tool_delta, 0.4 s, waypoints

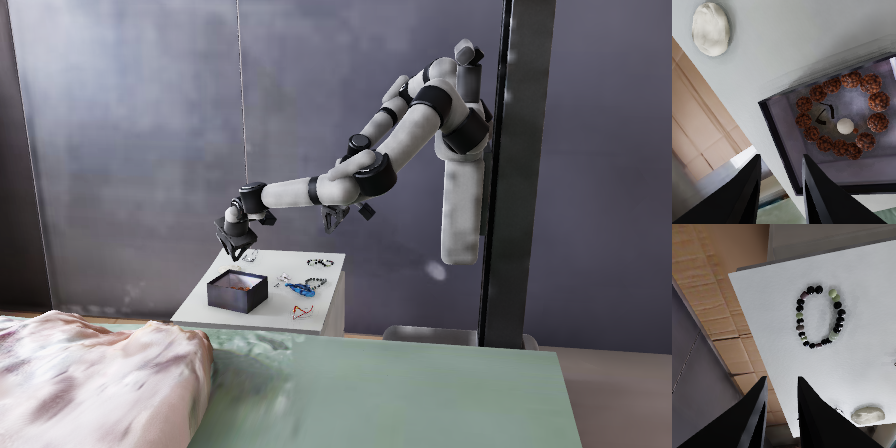R -18 736 1975, -27 96 4, -30 -4 -95, 19. L -260 708 1719, -17 91 39, 61 41 -68, 25. Camera 833, 0 34 94, 100 0 0

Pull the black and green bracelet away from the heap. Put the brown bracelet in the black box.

R500500500500500501501 L503498480497499500499
